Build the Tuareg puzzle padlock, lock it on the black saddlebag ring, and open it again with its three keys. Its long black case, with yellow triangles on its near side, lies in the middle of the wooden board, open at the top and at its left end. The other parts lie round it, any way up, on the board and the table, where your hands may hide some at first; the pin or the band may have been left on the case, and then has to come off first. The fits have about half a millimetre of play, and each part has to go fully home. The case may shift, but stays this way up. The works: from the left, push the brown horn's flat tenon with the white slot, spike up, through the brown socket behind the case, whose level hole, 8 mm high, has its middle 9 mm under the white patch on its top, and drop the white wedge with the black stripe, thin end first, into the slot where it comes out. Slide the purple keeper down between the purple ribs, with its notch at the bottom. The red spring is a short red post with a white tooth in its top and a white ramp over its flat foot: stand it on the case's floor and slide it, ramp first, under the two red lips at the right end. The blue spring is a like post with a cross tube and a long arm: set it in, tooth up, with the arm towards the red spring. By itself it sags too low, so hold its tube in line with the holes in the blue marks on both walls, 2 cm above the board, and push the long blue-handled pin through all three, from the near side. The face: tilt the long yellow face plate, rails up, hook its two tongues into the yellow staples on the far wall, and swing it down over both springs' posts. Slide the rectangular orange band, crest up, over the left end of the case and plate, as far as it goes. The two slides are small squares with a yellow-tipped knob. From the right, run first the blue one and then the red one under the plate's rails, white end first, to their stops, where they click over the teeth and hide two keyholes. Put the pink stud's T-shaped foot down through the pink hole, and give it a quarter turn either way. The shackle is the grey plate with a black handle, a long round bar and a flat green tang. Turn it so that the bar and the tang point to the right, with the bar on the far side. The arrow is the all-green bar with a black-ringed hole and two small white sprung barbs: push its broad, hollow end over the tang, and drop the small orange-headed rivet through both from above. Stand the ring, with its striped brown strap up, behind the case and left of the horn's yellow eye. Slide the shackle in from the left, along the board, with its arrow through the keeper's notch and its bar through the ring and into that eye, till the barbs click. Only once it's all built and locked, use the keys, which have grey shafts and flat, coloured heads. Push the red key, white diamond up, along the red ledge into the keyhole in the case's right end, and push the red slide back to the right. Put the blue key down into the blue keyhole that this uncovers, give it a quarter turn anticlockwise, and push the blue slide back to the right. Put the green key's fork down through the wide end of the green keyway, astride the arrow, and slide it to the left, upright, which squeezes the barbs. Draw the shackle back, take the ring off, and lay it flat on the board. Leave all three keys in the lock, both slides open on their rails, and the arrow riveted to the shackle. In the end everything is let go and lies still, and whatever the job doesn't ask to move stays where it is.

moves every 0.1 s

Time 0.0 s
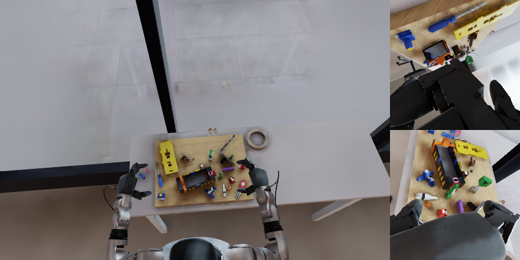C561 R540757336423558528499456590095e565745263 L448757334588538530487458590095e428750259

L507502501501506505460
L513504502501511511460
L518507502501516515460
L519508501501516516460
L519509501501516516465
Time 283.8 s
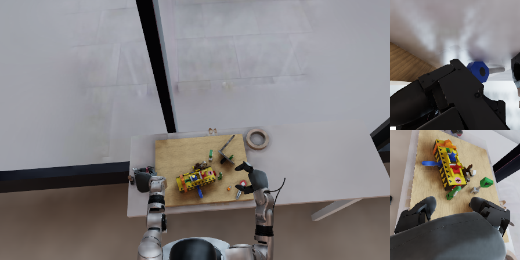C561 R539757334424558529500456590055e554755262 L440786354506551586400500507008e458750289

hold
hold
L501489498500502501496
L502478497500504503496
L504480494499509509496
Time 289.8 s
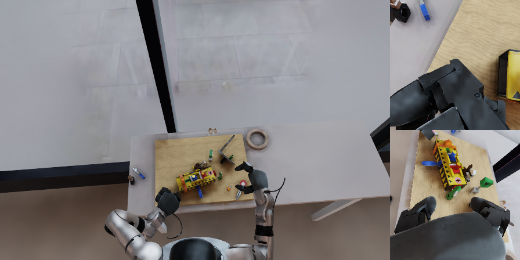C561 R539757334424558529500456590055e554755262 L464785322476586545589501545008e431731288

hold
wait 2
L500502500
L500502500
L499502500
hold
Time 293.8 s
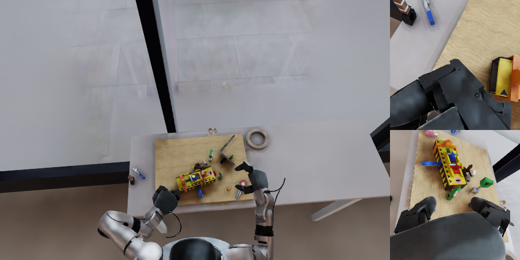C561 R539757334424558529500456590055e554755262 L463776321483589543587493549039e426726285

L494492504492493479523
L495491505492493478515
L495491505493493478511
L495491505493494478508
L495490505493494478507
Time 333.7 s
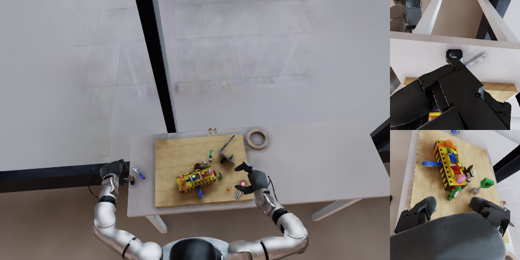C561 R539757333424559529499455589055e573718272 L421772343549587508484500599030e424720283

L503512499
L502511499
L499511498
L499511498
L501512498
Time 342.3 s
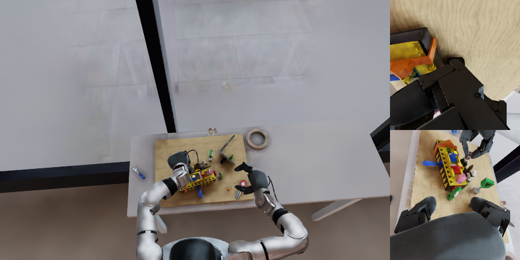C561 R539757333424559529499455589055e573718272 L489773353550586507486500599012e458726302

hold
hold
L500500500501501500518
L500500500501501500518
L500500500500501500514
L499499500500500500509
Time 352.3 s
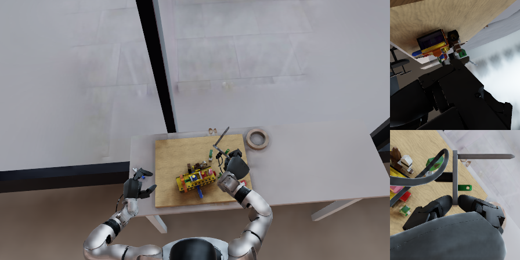C561 R532761356477568570559452565008e552735294 L453756332588524541469463588034e417725267

R473482487512491496496e498516491 L518500500498490486500
R471483487516490495496 L521500500497488484500
R467484486520489494496 L524500500496487482500
R464489485520488494496 L523500500496487481500
R462494484520487494496 L523501499497487481500
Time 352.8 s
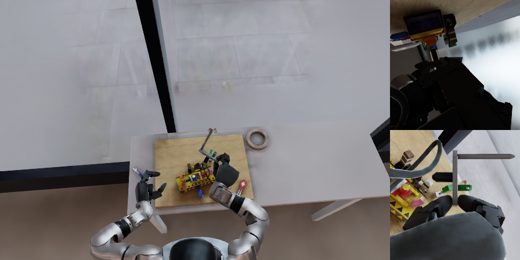C561 R518755350470551580545433560008e550741291 L462756332583503556446477581034e420732270

R464492484520487493496 L523501499497487482500
R464492484521487493496 L523500499497487482500
R463493483520487493496 L523499499497487482500
R466494484519488494496 L522500498497488483500
R471496486516490494496 L519500498497489486500e522529499
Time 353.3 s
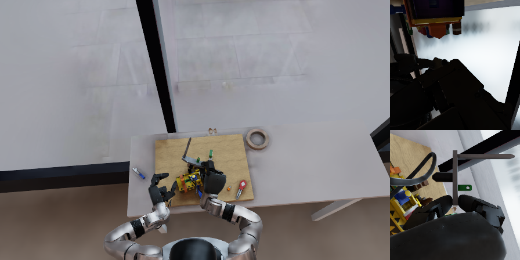C561 R503751344458530586528414544008e545747288 L472756333568485572427497568034e427743273

R476498488513492495496 L515500498498491488500e521526495
R485500491507495497496 L509497499500495494500
R488501492505496498496 L505495500
R488502493505495498496e493511490 L504498499
R487502493505495498496e492512489 L505498499e505508493
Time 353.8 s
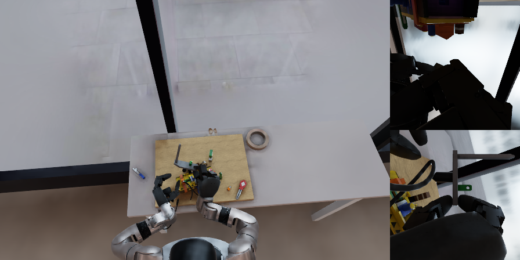C561 R497751341452522585521409535008e542750287 L474756333561481577422504562034e432749272

R490500494505496498496 L505498498e506510491
R491498495505497499496 L504497498
R490500494504497499496 L503496499
R489502494504497499496 L503499499
R489501494504496499496e492510490 L502500499
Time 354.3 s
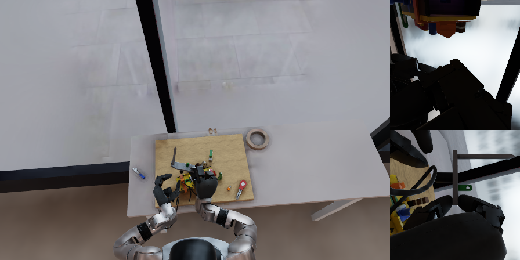C561 R494750340450516585518406529008e540751285 L475756333561480577422503563034e433751270

R492501495502497499496e494509489 Le505508492
R496500497 Le505507492
R498499498
R498501497
R498502497
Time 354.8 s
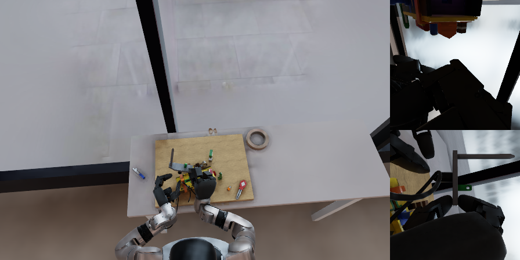C561 R493750339448515584516405527008e538753283 L475756332561481577422503563034e434753269

R497502497
R498502498
R499501498
hold
hold
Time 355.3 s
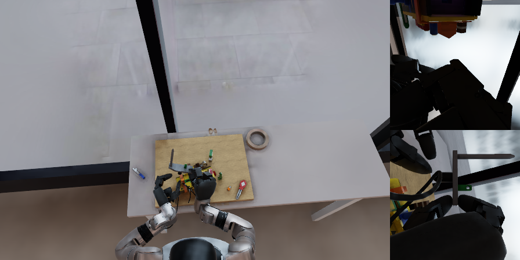C561 R493750339448516584517405528008e538753283 L475756332561481577422503563034e434753269

hold
hold
L505498505
L509497510
L507498509
L505500509
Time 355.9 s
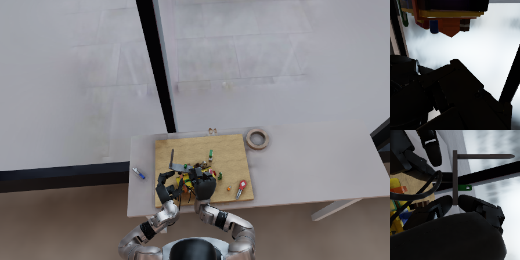C561 R493750339448516584517405528008e538753283 L478754335562480576423503564034e437754271

L505500509e512507501
L506499509e514508500
L502499508
L501499507500500501491
L503499507500500500491
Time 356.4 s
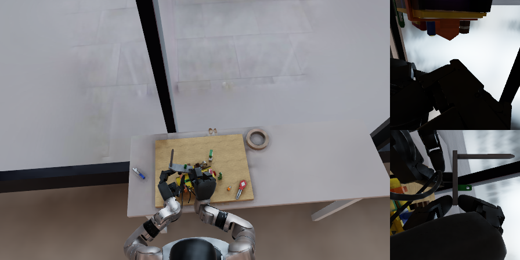C561 R492750339448516584516405528008e538753283 L480754338561480576423504563030e441756272

L505497507500500500493
L505498507e511505501
L503499504e509505499
L500500503
L498500501
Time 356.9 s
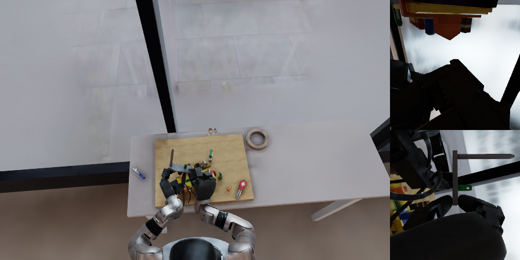C561 R492750339448516584516405528008e538753283 L481754340561480576423505563026e444757272

hold
hold
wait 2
L501499500500500500493
L500498500501499500493
L500498499501499500477
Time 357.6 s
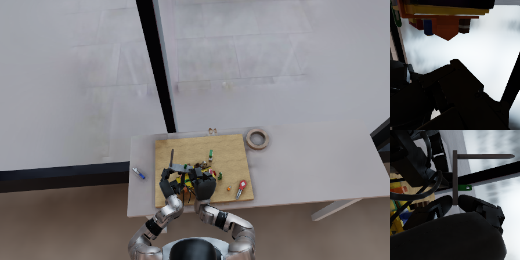C561 R492750339448516584516405528008e538753283 L481754340561481577422504563019e444757272

L501498499501500500480
L501499499500500500488e505504496
L501499500500500500488e505504496
L499499500500500500488
hold
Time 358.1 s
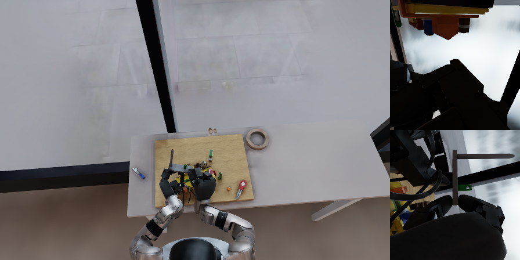C561 R492750339448516584516405528008e538753283 L481754339561481577422504563015e445758271

hold
R500500501500500500517
R500500501500500500517
R500500501500500500511
R501500501500500500508
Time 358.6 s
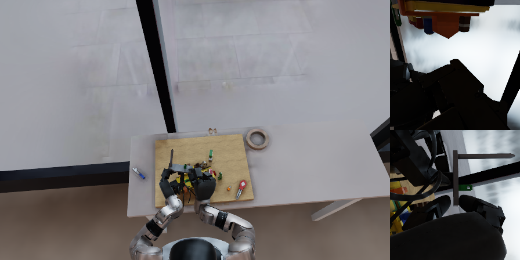C561 R492750339448515584517405528013e538753283 L481753339561480577422504563015e445758271

R500500501500500500506
R500500500500500500505
R501500501500501500505
R500500500500500500505
R504499495500500500505
R506498491
R505498488
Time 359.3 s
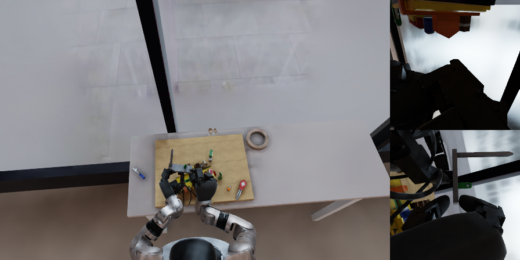C561 R494749337448515584517406528015e540754282 L481753339561480577422504563015e445758271

R502499491e501508486
R502499492e499509485
R504497493
R503496492
R504497492
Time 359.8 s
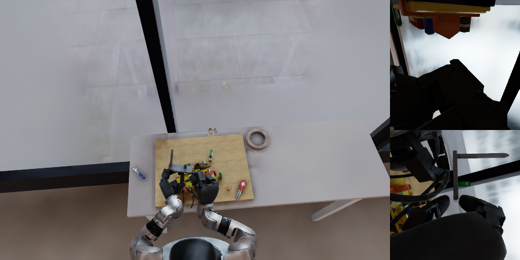C561 R495749334448515584517405528015e541756277 L481753339561480577422504563015e445758271

R504498492
R502499493e500505489
R500500495e498505491
R500499498
R499498499
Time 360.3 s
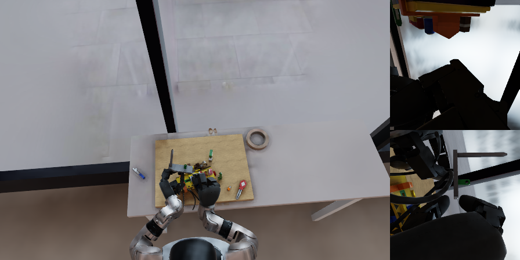C561 R496749333448516584517405528015e541757275 L481753339561480577422504563015e445758271

hold
hold
R505498500494501496509 L498500501496506504490
R510496502488502491509 L496500501492512508490
R514494503484503487508 L496501500488517510490
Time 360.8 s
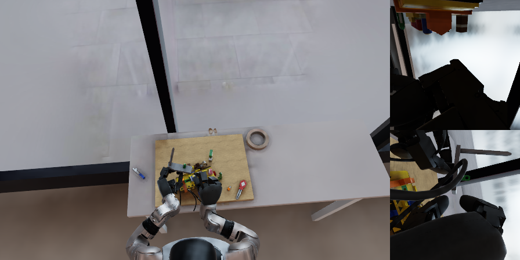C561 R498748333450526583511407536018e543756276 L479753340568488572427501569015e441755273

R513494503483503486506 L497501499487518509490
R513496503483503486505 L496501499486518509490
R514497503482503486505 L496502499486517509490
R514499503482503486505 L495502499486517509490
R515500503482504487505 L495502499486517509490
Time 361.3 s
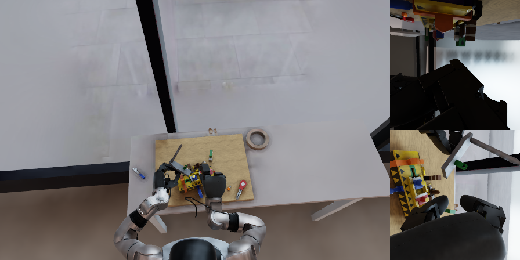C561 R504745335462555574493418557019e548748285 L478753340585512551449506586015e432746278

R515505503481504486505 L493502499486517510490
R516507504481504486505 L493502500486516510490
R516509504481504486500 L492503499486516510490
R517507505484504486500 L492504499485516510490
R517505507487505485500 L491504500486516511490
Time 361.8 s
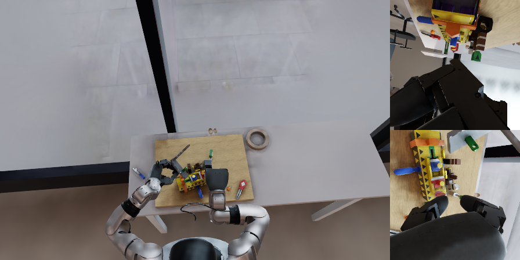C561 R509748337478581555480441578019e550739292 L477753339592532521472517595015e429734284

R517509507485504485500 L490503501487515511490
R517513507485504485500 L488503502487514511490
R517515507484504485500 L488503502487514512490
R517519507483504485500 L487503502487514512490
R517520507483504485500e500495502 L487503502487514512490
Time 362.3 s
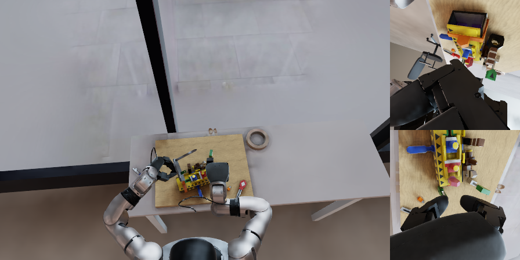C561 R515754339500594534472468590019e551732296 L475753338587549489494532595015e430723290

R518520507483504485500e499499501 L486502503488514511490
R516515509487504487500 L487501504489513510490
R513508508491504491500 L490500503493508507490
R510506508493503493500 L491499504494506506490
R509506507493503493500 L493498504495506505490
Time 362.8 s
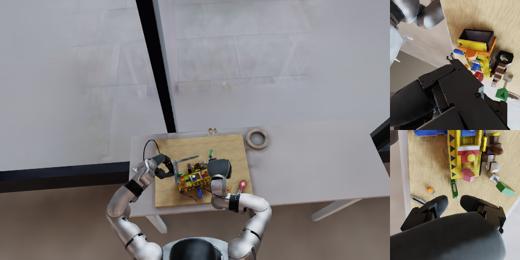C561 R520761341517597515471490595019e550731296 L472754338575555465508546589015e434717294

R509506506493503493500 L493496505496505505490
R508505505494503494500 L493496504497504504490
R508503505496502495500 L494496504498503503490
R506500505498502497500 L493495505495507505490
R504498505 L492495505492511508490
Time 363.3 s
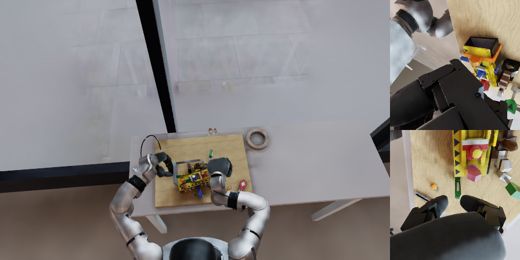C561 R522764341524597507472500596019e549731297 L471755338566557451515554583015e438715297

R503496504 L489495506491513510490
R502496504 L487496505490513511490
R502496504e500502499 L488496505494507507490
R502495504e500502499 L490495505498501504490
R502495504 L493494505
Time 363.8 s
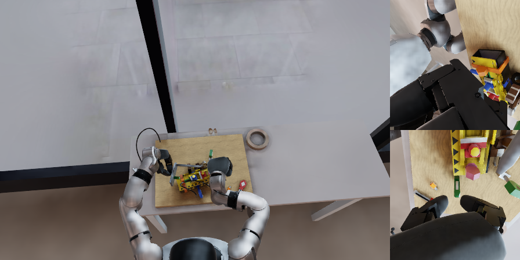C561 R522764342525597507473500596019e549731297 L469755338549557434522565573015e445714301

R502498502 L496494505501497500490
L497494505502497499490
L497494504502497499490
L498496503
L500497502
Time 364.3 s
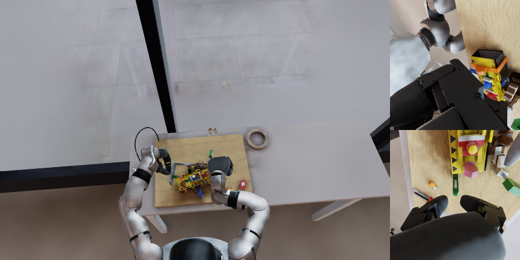C561 R523763343524597507473499596019e549731297 L468754339550558436521564574015e445714301

L500498501
hold
hold
hold
hold
